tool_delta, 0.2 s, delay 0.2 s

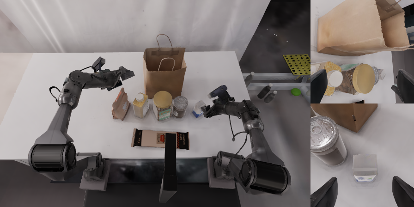R 251 746 432, -36 75 55, 84 1 54, 65. L -132 616 492, 64 57 52, 68 -73 -4, 83. Camera 900, 0 86 51, 100 0 0

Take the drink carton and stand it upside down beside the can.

done
